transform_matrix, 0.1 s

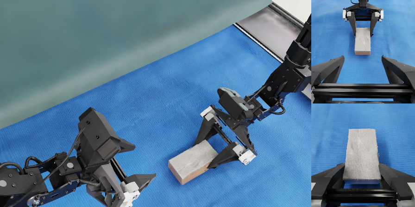R 2 -36 24, 0 87 -50, 100 0 0, 46. L 0 129 158, 0 -87 -50, -100 -1 0, 68. Camera -292 278 741, 53 -33 -78, -53 -85 0
right matrix: 0.003 1.000 0.004 0.002 0.501 -0.005 0.866 -0.036 0.866 -0.001 -0.501 0.024; gripper: 0.046
left matrix: 0.006 -1.000 0.003 0.000 -0.497 -0.005 -0.868 0.129 0.868 0.003 -0.497 0.158; gripper: 0.068

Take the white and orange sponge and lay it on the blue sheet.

right matrix: 0.020 0.999 0.032 0.015 0.511 -0.038 0.859 -0.041 0.860 -0.001 -0.511 0.020; gripper: 0.034
left matrix: 0.006 -1.000 0.003 0.000 -0.496 -0.006 -0.868 0.129 0.868 0.004 -0.496 0.158
